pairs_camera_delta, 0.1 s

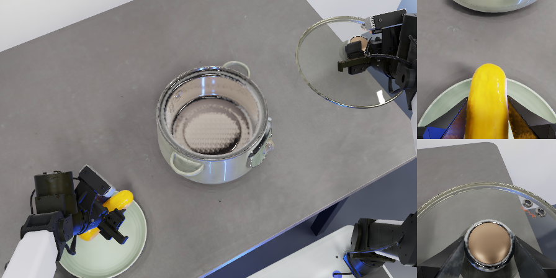R 299 -182 943, -23 -38 90, 96 -24 15, 46. L -191 136 963, 35 -4 93, 76 60 -26, 37. Camera 995, 0 -48 -88

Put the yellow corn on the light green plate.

R: rotation rx=+0.1 ry=+0.0 rz=+0.1 grip=-46 | L: position x=-19 y=+29 z=+21 rotation rx=-1.2 ry=-1.1 rz=-1.1 grip=-37
